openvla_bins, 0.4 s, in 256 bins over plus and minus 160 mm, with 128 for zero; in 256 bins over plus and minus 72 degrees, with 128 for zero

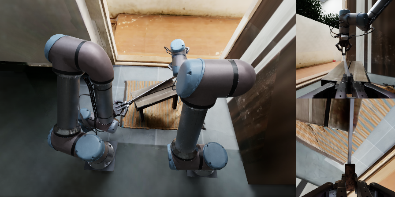R 248 -206 1137, 31 24 92, -57 -73 38, 18. L -119 29 1043, 85 -46 26, 53 75 -40, 7. Camera 1153, 1 -47 -88

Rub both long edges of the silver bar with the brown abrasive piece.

120 127 109 121 119 134 0 128 128 127 148 117 134 1
